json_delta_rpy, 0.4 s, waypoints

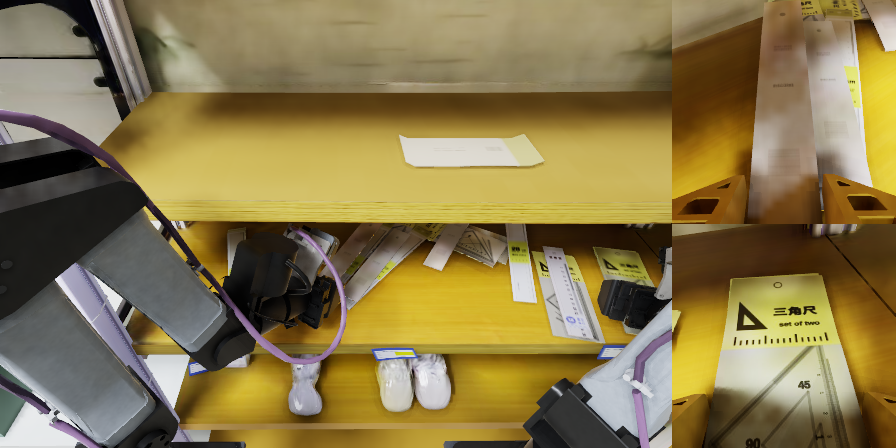R 258 -484 16, 86 -23 -46, -26 -96 -1, 74. L 270 30 43, 74 -48 -47, -55 -84 -1, 34. Camera -155 6 526, 76 1 -65, 0 -100 -1

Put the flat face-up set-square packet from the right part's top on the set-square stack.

{"right": {"position": {"x": 0.2, "y": 0.8, "z": -2.5}, "rotation": {"roll": 0.4, "pitch": -0.3, "yaw": 0.2}, "grip": 0.92}, "left": {"position": {"x": -16.9, "y": -8.6, "z": 22.7}, "rotation": {"roll": -8.0, "pitch": 0.1, "yaw": 1.5}, "grip": 0.29}}
